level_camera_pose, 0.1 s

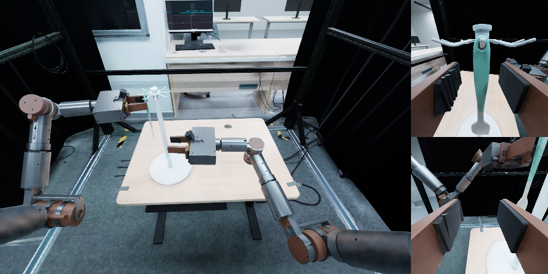R -113 414 444, -100 -1 0, 0 0 100, 41. L -223 319 561, 96 5 27, 27 0 -96, 44. Base. Camera 696, 0 65 76, 100 1 0
R472603361400499500500500600041 L444580390596505527527500404044 B500500500

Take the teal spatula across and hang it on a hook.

R472603361400499501501500600040
